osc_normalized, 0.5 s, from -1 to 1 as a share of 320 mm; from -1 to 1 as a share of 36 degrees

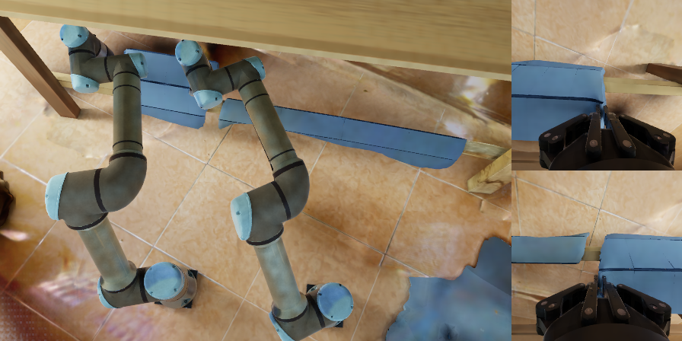R 693 229 326, 34 -3 -94, 8 100 0, 10. L 716 577 327, 34 -2 -94, 3 100 -1, 9. Camera -116 -36 1471, 39 5 -92, 12 -99 0

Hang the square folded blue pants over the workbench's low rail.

[0.011, -0.001, -0.105, 0.016, 0.142, -0.001, 0.99, 0.012, 0.003, -0.107, 0.001, 0.132, 0.001, 1.00]
